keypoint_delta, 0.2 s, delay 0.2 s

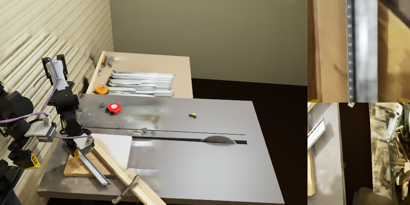R -336 652 553, 48 87 -6, -12 0 -99, 93. L -294 893 751, 21 95 -22, -75 1 -67, 44. Camera 958, 0 64 77, 100 0 0

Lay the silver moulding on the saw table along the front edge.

R500500500 L500528498505500504498499498
